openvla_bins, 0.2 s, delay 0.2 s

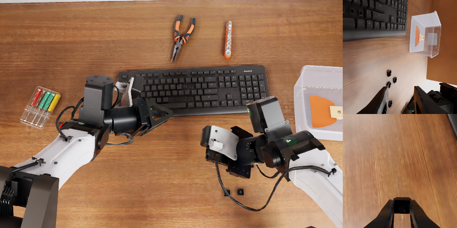R 96 99 808, -64 19 74, 16 -91 37, 16. L -13 5 825, 87 -7 48, 43 -35 -83, 26. Camera 897, 1 -36 -93

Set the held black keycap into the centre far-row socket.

123 125 120 129 104 133 32 123 144 114 128 147 129 71
